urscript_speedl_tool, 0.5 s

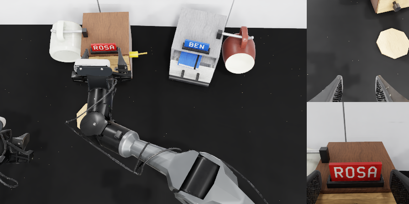R -128 713 446, -2 14 99, 100 1 2, 77. L -308 699 220, 13 76 63, 98 1 -21, 38. Camera 884, 0 92 40, 100 0 0

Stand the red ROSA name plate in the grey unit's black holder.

speedl(in_tool([0.001, 0.003, 0.016, 0.00, 0.00, 0.00]), a=5) # right
rq_move(58) # right
speedl(in_tool([0.000, 0.000, 0.000, 0.00, 0.00, 0.00]), a=5) # left
rq_move(157) # left
